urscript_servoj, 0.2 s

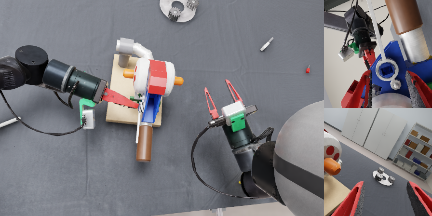R joints -14 148 -36 -146 -88 45, 360 -78 214, 97 26 1, 22 -87 44, 44. L joints -12 137 -91 -73 62 -138, 347 121 163, -37 -93 -8, 36 -6 -93, 36. Camera 153 198 700, 31 -25 -92, -10 -97 24
servoj([-0.2518, 2.5824, -0.6311, -2.5424, -1.5388, 0.7927]) # right
rq_move(131) # right
servoj([-0.2079, 2.3902, -1.5884, -1.2678, 1.0878, -2.4003]) # left
rq_move(154) # left

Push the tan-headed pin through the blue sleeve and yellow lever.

rq_move(129) # right
servoj([-0.2162, 2.3641, -1.5996, -1.2794, 1.1090, -2.3905]) # left
rq_move(149) # left
